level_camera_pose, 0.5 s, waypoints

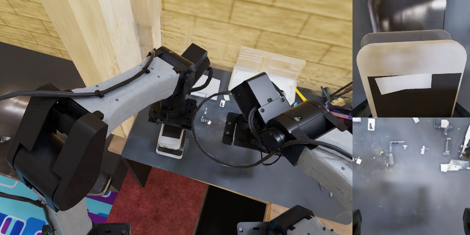R 178 576 219, 10 93 35, 97 -2 -23, 98. L -8 642 278, 0 100 0, 97 0 -23, 60. Camera 703, 0 91 42, 100 0 0
R545644305510593535597498477098 L498660319500600500597500477060

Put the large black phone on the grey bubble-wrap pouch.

R542644306509593535597499477098 L492656271500600500594500465020
